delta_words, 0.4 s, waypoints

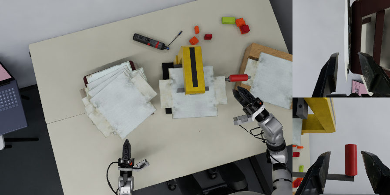R 324 953 163, -67 1 74, -1 -100 0, 49. L -74 1104 -21, 2 0 100, 1 100 0, 32. Camera 1261, 0 99 14, 100 0 0

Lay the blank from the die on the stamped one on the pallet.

R right 19 down 24 near 50 ccw 1 open 1 L right 0 tipaway 0 open 1
